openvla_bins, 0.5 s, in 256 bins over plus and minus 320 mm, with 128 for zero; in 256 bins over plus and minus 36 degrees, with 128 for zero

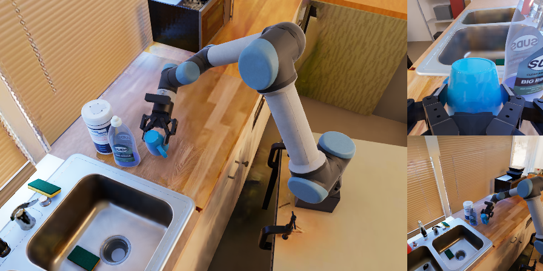R -181 20 1197, -21 96 -21, -95 -15 26, 72. Camera 1268, 0 -66 -75

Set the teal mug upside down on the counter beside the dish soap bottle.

110 116 151 86 122 170 97
